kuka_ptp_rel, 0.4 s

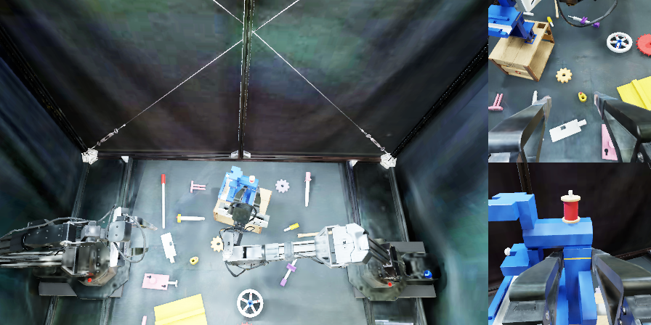R joints 1 33 -13 -84 107 112, 198 -34 257, 96 -28 1, -28 -96 0, 26. L joints 8 -65 54 -1 44 8, 36 248 262, 9 -83 -55, -99 -5 -9, 46. Camera -214 21 1231, 45 -3 -89, 0 -100 3

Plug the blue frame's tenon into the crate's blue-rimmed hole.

R: PTP_REL {A1 0.06, A2 0.19, A3 0.40, A4 0.20, A5 -0.01, A6 0.61}
R: GRIP(14.6)
L: GRIP(45.4)
